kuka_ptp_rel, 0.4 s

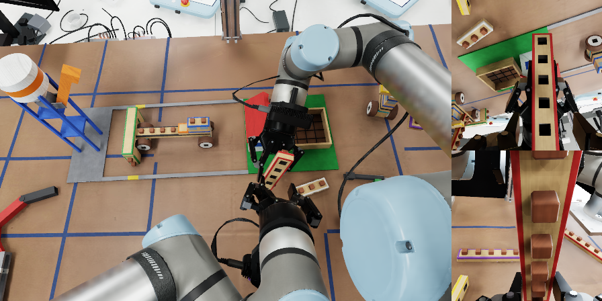R joints 98 -54 76 -49 -68 180, 406 -81 176, -86 27 -44, 21 96 17, 31. L joints -144 -97 -116 -22 125 154, 363 -90 271, 73 -4 -68, 22 96 18, 55. Camera 192 -19 828, 41 5 -91, 0 -100 -5

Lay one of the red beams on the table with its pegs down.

R: GRIP(0.2)
L: PTP_REL {A1 0.78, A2 -1.16, A3 -0.05, A4 1.63, A5 -0.44, A6 0.78}
